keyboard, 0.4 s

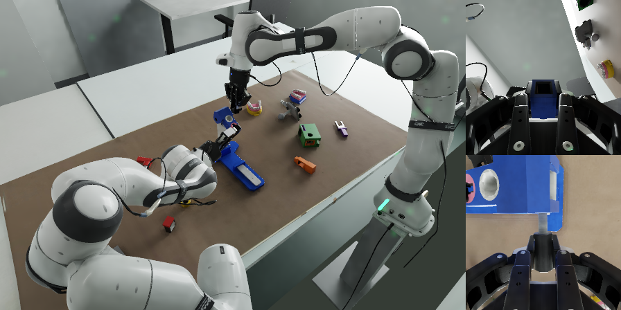R 10 655 913, -12 98 -17, -60 7 80, 22. L 13 674 809, 67 -12 74, -25 89 37, 32. Camera 868, 0 70 71, 100 0 0

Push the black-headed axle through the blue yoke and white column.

R> a3 s3 x22 L> x32
